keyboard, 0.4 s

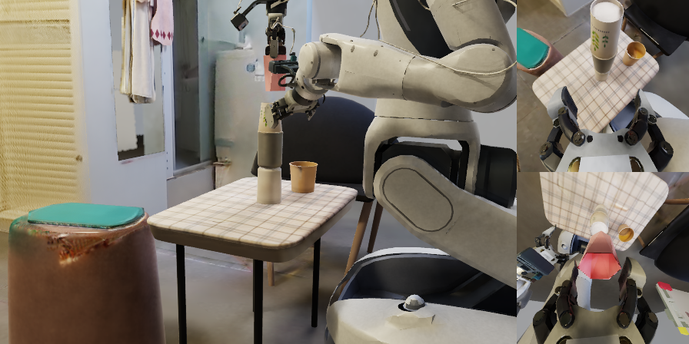R 45 -70 1267, -2 100 -1, 9 2 100, 76. L 75 93 1142, -27 57 78, 92 -7 38, 108. Camera 343, 0 20 98, 100 -1 0

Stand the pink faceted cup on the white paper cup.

R> a6 f1 s7 e1 x3
